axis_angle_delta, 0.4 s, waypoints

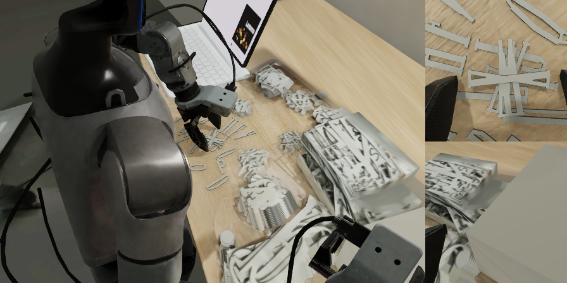R 231 -282 171, 88 37 -31, 37 -93 -6, 82. L 210 118 16, 27 -32 -91, -78 -62 -1, 64. Camera -63 -392 622, 33 60 -73, 88 -48 0

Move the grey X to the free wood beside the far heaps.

right position: 0.0 0.0 0.0
left position: 0.0 -0.1 0.0; rotation: -0.95 -0.29 -0.09 0.3; gripper: 5.7
